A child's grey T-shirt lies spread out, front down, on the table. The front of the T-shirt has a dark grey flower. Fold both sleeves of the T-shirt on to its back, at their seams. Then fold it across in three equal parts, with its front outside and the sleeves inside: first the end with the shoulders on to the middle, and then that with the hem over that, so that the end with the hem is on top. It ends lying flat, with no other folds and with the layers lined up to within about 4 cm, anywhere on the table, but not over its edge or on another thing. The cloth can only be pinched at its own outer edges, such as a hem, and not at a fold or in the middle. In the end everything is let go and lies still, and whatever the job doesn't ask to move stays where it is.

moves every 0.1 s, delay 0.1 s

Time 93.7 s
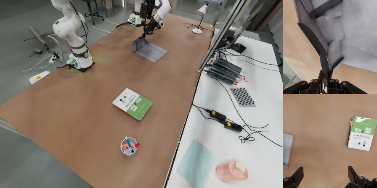C553 R514569431497600501465500406087e405520468 L518653557438577485567541439011e534537666

L526509480506495504490
L523513481506496504490
L521516481506496505490
L520520483507496504490
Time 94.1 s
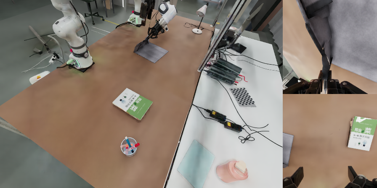C553 R514569431497600501465500406087e405520468 L528658550435574486569551448011e541547658

L519521485507496503490
L516522486508497503490
L515524487508497503490
L513525490507498502490
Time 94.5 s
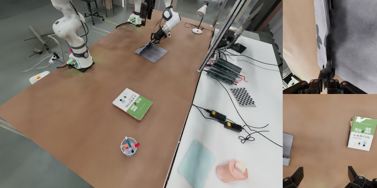C553 R514569431497600501465500406087e405520468 L535668544432572491569559458011e545561651

L510524492507498501490
L506517494505499500490
L505513495503499499490
L503506498502499499530
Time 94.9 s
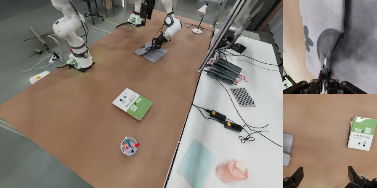C553 R514569431497600501465500406087e405520468 L538677542432573494569562464011e546571646

L502502500501500499530
L503497499500501496528
L505493499498502494520
L511486497496503489511
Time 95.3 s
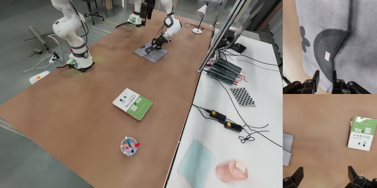C553 R514569431497600501465500406087e405520468 L539677541435576495572559462038e545570646

L516483497496504485500
L523485492495505482500
L526488487495506482500
L530495484495505483500
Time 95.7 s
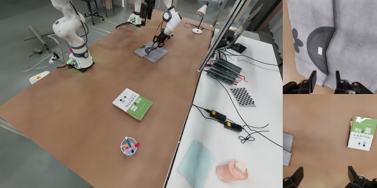C553 R514569431497600501465500406087e405520468 L548670537455589493580537453041e540563646

L531498484495505483500
L530502483494505483500
L527504483495505483500
L517503490497503490500
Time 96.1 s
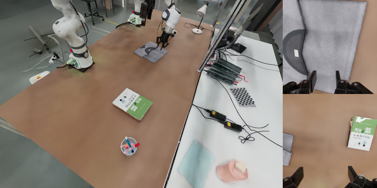C553 R514569431497600501465500406087e405520468 L561670530477597488582513445041e537563644

L514506491498502492500
L516508492497502491500
L515509490497503490500
L509507493498502493500
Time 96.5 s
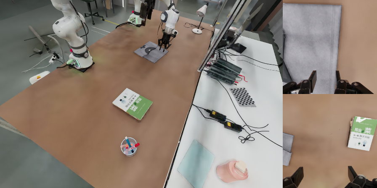C553 R514569431497600501465500406087e405520468 L566674527489598485581500441041e535565642

L506503497499501496500
L505504499499501497500
L503506499499501496500
L504507498498501496500
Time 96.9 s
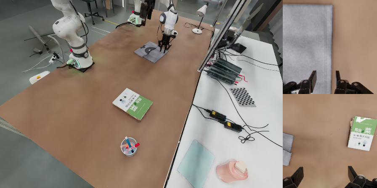C553 R514569431497600501465500406087e405520468 L568675526494599484580495440041e533566641

L503507498498501496500
L503507499499501496500
L503507499499501496500
L502504499
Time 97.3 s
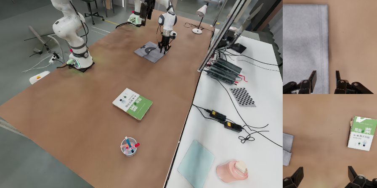C553 R514569431497600501465500406087e405520468 L569678525499598482578489439041e533566641

L502501500
L502499501
hold
hold
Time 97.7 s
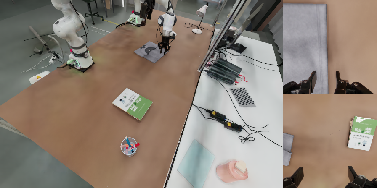C553 R514569431497600501465500406087e405520468 L569679525500598482578489439041e532567640

L500504500
L500508499
L499511498
L500509496
L499507497500499499500
L500506498
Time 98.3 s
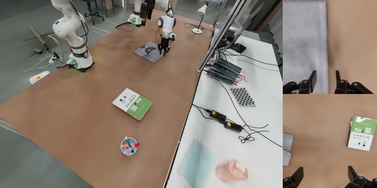C553 R514569431497600501465500406087e405520468 L569683524500598482578489439041e532569639

L500507498
L501505498500500500460
L501503499500500500460
L500500499500500500462
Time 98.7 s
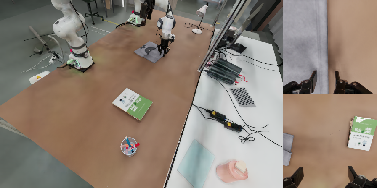C553 R514569431497600501465500406087e405520468 L569685524501598482579488439029e532571639

L500500500500500500471
L500500500500500500480
L500500500500500500489
L500500500500500500489
